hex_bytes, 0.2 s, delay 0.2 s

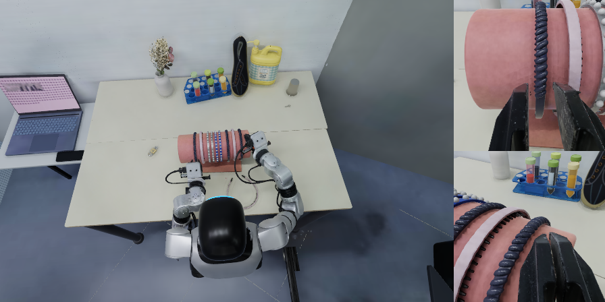R 63 851 498, -50 23 84, 86 0 51, 0. L -138 881 401, -11 27 96, 99 2 11, 18. Camera 1057, -1 89 45, 100 2 0

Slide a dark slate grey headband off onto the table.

7FE7F78018147FB7FCFFF8018067FA800800800C4F
